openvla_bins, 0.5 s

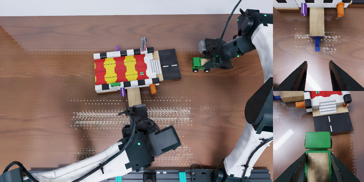R 255 -107 727, -58 27 77, 2 -94 34, 36. L 7 124 658, -3 -17 98, 99 -12 1, 40. Camera 794, -2 -35 -93

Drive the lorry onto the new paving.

88 110 152 127 123 114 87 128 128 128 128 128 128 112
